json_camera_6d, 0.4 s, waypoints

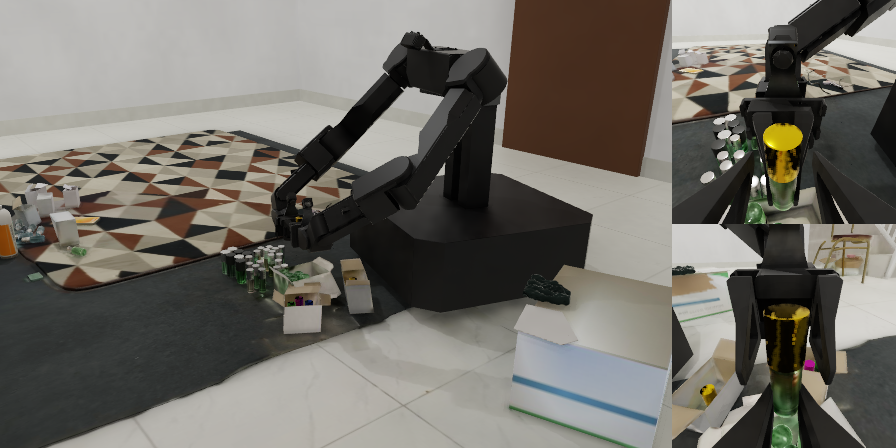R -108 41 1886, 34 43 -84, -94 12 -32, 17. L -106 12 1872, -34 -20 92, 94 -12 32, 46. Camera 879, 0 -94 -34
{"right": {"position": [-0.108, 0.041, 1.886], "rotation": [0.037, -0.895, -0.444, -0.939, 0.120, -0.322], "gripper": 0.017}, "left": {"position": [-0.106, 0.012, 1.872], "rotation": [-0.042, -0.973, -0.227, 0.939, -0.116, 0.323], "gripper": 0.046}}

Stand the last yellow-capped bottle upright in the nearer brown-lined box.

{"right": {"position": [-0.108, 0.036, 1.887], "rotation": [0.081, -0.830, -0.552, -0.938, 0.124, -0.324], "gripper": 0.011}, "left": {"position": [-0.104, 0.002, 1.866], "rotation": [-0.119, -0.993, 0.002, 0.942, -0.112, 0.317], "gripper": 0.050}}
